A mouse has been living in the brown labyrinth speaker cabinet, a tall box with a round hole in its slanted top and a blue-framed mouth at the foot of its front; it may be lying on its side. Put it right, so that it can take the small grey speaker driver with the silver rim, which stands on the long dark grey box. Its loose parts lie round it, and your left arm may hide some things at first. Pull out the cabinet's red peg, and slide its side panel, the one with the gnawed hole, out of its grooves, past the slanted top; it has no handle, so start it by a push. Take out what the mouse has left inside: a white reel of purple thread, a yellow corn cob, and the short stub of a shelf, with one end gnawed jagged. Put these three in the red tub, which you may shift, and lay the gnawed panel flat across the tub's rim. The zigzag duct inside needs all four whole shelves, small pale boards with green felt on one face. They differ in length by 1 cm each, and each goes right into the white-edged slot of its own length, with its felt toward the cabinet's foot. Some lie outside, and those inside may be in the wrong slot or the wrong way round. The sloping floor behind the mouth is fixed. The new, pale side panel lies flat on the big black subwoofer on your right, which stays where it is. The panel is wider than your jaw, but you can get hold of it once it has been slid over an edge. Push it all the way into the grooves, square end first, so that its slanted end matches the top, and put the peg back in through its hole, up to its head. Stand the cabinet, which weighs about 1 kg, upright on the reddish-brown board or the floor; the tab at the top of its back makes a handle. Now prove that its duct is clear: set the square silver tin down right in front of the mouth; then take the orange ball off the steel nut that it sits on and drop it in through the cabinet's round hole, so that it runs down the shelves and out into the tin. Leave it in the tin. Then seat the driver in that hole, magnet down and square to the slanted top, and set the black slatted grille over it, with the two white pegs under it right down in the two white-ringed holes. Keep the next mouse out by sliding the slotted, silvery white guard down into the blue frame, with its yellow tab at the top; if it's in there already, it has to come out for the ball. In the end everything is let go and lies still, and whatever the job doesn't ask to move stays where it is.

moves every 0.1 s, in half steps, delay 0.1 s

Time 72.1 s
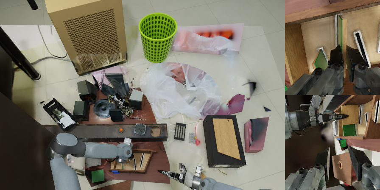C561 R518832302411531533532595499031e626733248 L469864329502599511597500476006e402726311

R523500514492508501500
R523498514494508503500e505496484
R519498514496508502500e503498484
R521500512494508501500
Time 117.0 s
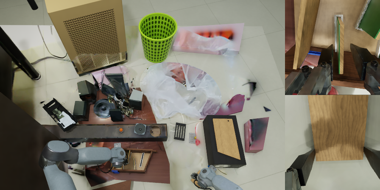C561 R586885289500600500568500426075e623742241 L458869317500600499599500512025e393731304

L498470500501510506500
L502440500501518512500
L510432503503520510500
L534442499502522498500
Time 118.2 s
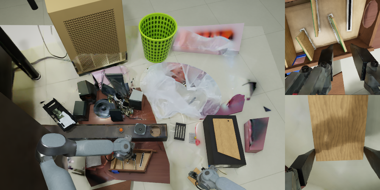C561 R576873293487599510569517429075e627734237 L479843323516599497595484474025e394718309

R445468519518496520490e506488477 L551460534497520484500
R449472515516496517490 L547464534499516484500
R453474512514494517490 L546466524497514490500e534464525
R449470517514494519490 L554464515495518494500e553454535
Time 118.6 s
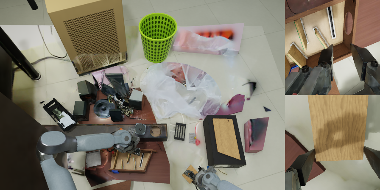C561 R565867297473594521568534434075e628731234 L488836327525596491589474464025e397714311

R451472516514496517490 L558460517498520496500
R449472517516496519490 L553464513498516496500
R447470517516496519490 L561464505498516496500
R451472514514494517490 L565462504498518496500e569450528
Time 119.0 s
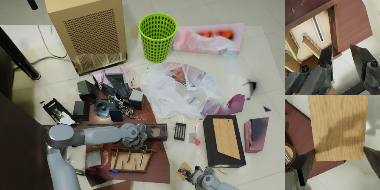C561 R555861301461587530564549441075e629731233 L499828329525596485583471453025e406707317

R445470519516494521490 L541476504500510496500e556444523
R440468521518494522490 L503494510
R453476514514496517490 L488506503
R451476514514496517490 Le518474504
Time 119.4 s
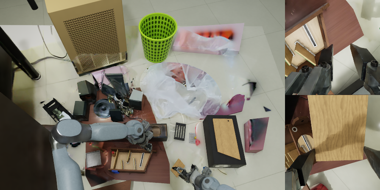C561 R544855305448576538558564450075e628732232 L504825329526595484580469449025e414701320

R443470519518496520490e491524487 Le525468506
R451476514514496519490e491526487 L496500500
R453478514514496517490
R448472523518496519490
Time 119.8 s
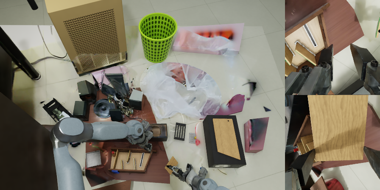C561 R534849308437564544550577460075e627736231 L504825330527595484580469449025e416697320

R451474518514496519490 Le520478504
R455476516514496517490 Le524474504
R448472521518496519490
R451474518514496519490
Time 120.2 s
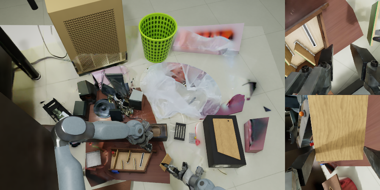C561 R523843312427549548539587471075e624742231 L504825329527595484580469449025e418695321

R453478518514496519490
R448476525518494520490
R452478522516496517490 Le514486503
R456500528507498507490e470544503 L506518495e522498504
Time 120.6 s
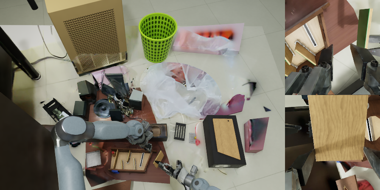C561 R512838315420533550528594482075e619750232 L505825329527595484580468450025e420695321

R447512533e464552505 L506534495
R441510539502500504490 L505542493
R468506523 L509550493
R493502513 L513558493
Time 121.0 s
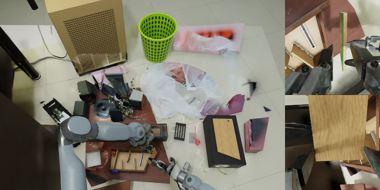C561 R503840321419531550526595483075e614758234 L507832328527595484580469449025e423697322

R502502504 L508538495500500502474
R500500504 L500514500500500502474
R500500504 L501502506500500500484
R500500504 L500500504500500500495
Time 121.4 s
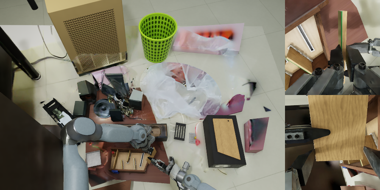C561 R503840321419531550526595483075e613759234 L508837327526595484580469449006e426701323

L500500504500500500495
L500500502500500500495
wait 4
R500498500500500500516
R500498500500500500517
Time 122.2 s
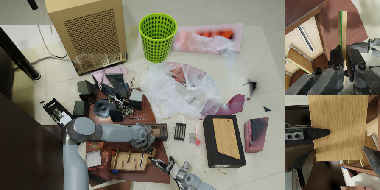C561 R503840321419531550526595483076e613759234 L508837327526595483580469449006e426701323

R500498500500500500514
R500498500500500500505
hold
hold
